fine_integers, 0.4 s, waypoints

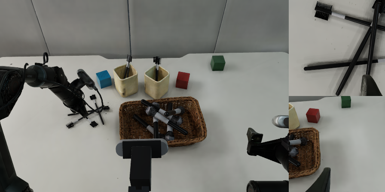R 108 -320 288, 86 -4 -51, -8 -100 -5, 101. L 377 215 78, 26 -17 -95, -78 -62 -10, 26. Camera -240 -1 834, 66 -2 -75, -3 -100 0
10833,-31971,28815,-27181,1405,-15603,10094,37692,21466,7777,27482,-13522,4825,2624

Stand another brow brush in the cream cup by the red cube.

10840,-32000,28830,-27190,1408,-15617,10091,36321,24723,6193,26811,-14527,2330,2518
